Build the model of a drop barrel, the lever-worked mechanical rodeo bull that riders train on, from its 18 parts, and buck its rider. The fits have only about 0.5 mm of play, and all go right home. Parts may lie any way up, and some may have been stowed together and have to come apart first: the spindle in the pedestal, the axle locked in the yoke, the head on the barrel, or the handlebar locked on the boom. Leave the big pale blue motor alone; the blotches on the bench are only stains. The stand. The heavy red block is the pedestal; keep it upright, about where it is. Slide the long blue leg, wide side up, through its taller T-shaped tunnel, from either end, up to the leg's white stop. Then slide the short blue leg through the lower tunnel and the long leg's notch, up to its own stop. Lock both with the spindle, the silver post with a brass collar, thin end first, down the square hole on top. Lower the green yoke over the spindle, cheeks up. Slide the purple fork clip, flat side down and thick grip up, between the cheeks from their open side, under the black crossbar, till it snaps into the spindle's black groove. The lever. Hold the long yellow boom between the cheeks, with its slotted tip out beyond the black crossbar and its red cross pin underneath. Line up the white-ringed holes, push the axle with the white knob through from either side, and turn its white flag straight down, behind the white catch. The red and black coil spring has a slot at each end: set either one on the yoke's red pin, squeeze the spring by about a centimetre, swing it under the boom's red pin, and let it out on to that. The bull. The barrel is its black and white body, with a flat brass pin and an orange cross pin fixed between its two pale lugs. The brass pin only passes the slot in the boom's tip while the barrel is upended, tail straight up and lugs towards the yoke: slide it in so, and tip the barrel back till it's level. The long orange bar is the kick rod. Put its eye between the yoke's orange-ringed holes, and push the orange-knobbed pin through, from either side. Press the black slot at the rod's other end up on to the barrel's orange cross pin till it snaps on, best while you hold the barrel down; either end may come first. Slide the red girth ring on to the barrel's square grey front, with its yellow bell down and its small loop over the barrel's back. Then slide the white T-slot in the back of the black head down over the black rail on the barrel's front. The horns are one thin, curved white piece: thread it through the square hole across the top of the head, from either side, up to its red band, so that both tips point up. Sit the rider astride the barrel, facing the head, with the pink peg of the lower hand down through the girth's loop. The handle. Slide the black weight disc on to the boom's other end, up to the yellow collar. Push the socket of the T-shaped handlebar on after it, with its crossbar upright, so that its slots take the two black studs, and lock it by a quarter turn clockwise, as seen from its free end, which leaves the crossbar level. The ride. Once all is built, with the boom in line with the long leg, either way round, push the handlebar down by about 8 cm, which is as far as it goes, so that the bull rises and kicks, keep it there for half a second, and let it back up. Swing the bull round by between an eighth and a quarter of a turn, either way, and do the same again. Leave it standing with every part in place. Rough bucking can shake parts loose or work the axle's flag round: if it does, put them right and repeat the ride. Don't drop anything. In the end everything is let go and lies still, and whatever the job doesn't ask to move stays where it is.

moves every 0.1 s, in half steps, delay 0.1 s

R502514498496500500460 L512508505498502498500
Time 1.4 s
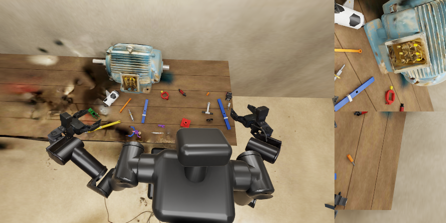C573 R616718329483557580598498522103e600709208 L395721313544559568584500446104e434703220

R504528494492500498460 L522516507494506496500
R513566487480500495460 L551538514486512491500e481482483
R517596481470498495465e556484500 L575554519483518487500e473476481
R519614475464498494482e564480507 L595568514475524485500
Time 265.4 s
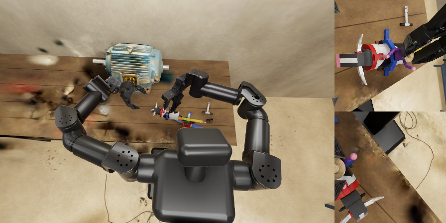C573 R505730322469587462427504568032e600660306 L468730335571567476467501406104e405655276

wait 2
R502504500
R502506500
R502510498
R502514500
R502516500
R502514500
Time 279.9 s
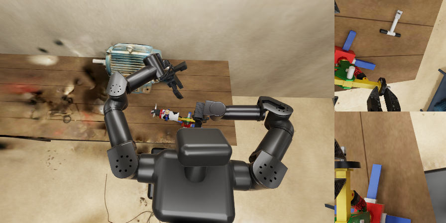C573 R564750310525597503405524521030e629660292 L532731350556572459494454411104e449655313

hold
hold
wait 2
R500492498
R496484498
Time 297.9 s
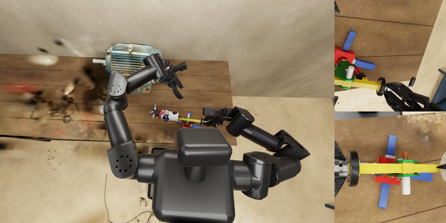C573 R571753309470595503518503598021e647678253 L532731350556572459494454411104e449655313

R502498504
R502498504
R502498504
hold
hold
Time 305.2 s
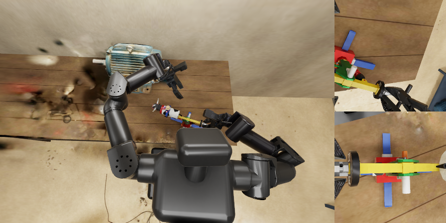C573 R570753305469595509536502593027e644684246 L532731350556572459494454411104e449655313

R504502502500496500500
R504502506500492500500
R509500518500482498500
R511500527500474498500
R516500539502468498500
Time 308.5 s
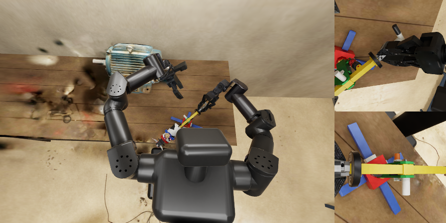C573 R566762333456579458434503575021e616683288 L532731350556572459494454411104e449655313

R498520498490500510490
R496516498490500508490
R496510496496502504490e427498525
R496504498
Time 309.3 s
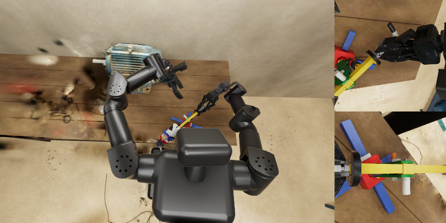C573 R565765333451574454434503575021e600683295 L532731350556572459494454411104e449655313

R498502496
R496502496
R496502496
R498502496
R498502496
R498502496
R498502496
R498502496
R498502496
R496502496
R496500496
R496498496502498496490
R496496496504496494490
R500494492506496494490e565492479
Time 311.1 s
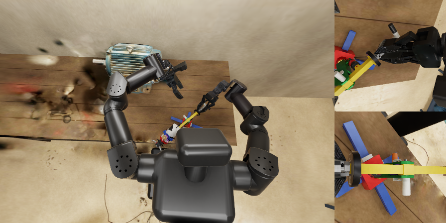C573 R565763333455578456433504574021e614681291 L532731350556572459494454411104e449655313

R498496496
R500496496504498496490
R500496496
R498494496504498496490
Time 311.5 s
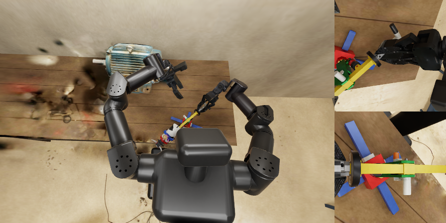C573 R565763333457580458434503575021e618679290 L532731350556572459494454411104e449655313

R498494496504498494490
R498492496504498494490
R498490496506498494490
R498490496506498494490
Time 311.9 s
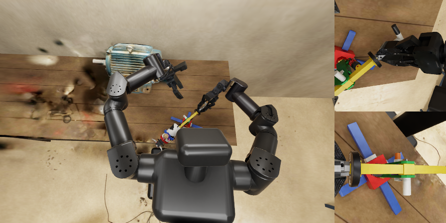C573 R565761333461583461434504575021e622677289 L532731350556572459494454411104e449655313

R496488496508498492490
R496486496508498490490
R496482494511498488490
R496480494513498489490
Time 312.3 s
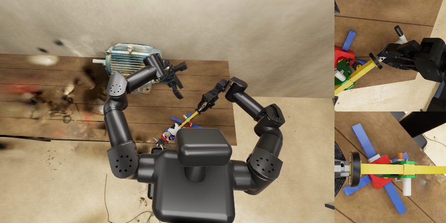C573 R566759333467588466434504575021e627674287 L532731350556572459494454411104e449655313

R494478494515498487490
R494478494515498485490
R494482492511498488490
R494488492506498494490
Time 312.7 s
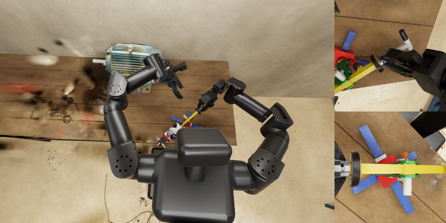C573 R565754333477594475434503575021e632670285 L532731350556572459494454411104e449655313

R496496492
R498500494
R498502496
R498502496
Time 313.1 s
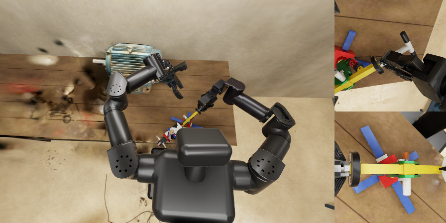C573 R565753333478595477434503575021e633669285 L532731350556572459494454411104e449655313

R498502496
R498502496
R498502496
R498502496
R498502496500500500527
R498500496500500500527
R498500496500500500523
R502500500500500500510
hold
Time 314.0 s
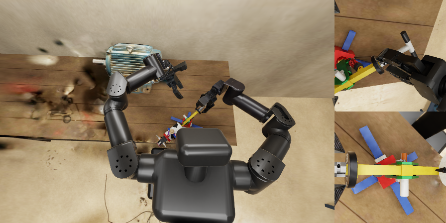C573 R564753332479595477434503575045e633669285 L532731350556572459494454411104e449655313

hold
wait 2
R508474508
R513446515
R513428523
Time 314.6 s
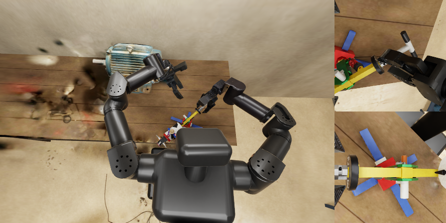C573 R566751332479595476434504575047e633668285 L532731350556572459494454411104e449655313

R511428523
R509428518
R507428516
R503454512
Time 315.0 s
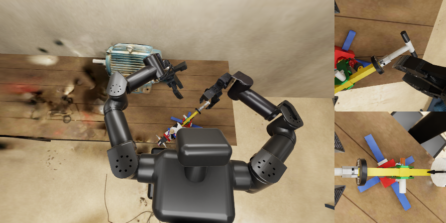C573 R568737335479595476434504575047e636664285 L532731350556572459494454411104e449655313

R502482508
hold
hold
hold
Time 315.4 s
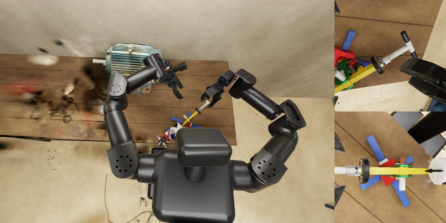C573 R569733336479595477434503575047e636662285 L532731350556572459494454411104e449655313

hold
hold
hold
hold
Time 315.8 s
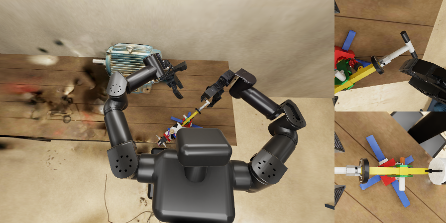C573 R569733336479595477434503575047e636662285 L532731350556572459494454411104e449655313

hold
hold
hold
hold
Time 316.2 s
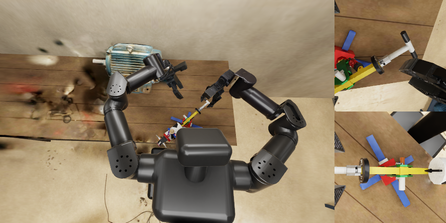C573 R569733336479595477434503575047e636662285 L532731350556572459494454411104e449655313

hold
hold
hold
hold
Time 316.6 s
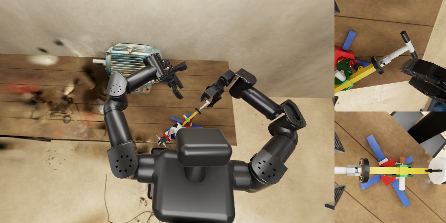C573 R569733336479595477434503575047e636662285 L532731350556572459494454411104e449655313

done
